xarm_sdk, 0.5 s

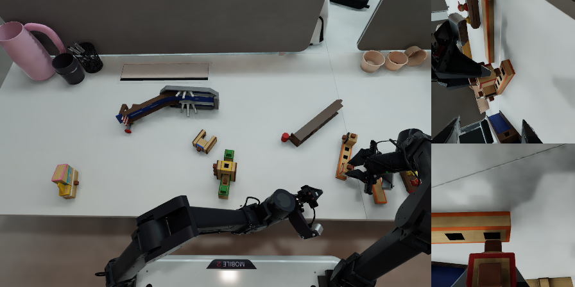R 320 -378 54, 18 50 -85, -94 34 1, 31. L 230 -247 85, 40 -84 -37, -2 40 -92, 49. Camera 2 7 865, 46 4 -89, 1 -100 -4
right.set_servo_cartesian([319.6, -377.8, 54.2, 179.5, 32.2, -110.4])
right.set_gripper_position(302)
left.set_servo_cartesian([229.6, -246.9, 84.9, -111.9, 8.3, -158.1])
left.set_gripper_position(472)

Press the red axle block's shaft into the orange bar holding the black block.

right.set_servo_cartesian([320.2, -377.7, 45.7, 179.8, 32.9, -110.8])
right.set_gripper_position(0)
left.set_servo_cartesian([229.5, -247.0, 84.7, -111.9, 8.3, -158.1])
left.set_gripper_position(476)
